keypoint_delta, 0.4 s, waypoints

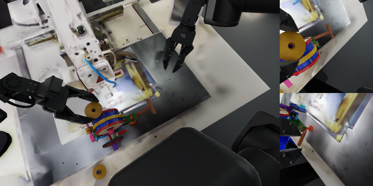R 128 526 334, -23 85 -46, 90 2 -43, 27. L -163 528 158, 70 71 -5, -9 2 -100, 63. Camera 757, 0 92 39, 100 0 0

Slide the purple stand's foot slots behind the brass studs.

R500500500496500502504500498 L501500500498501487499501513
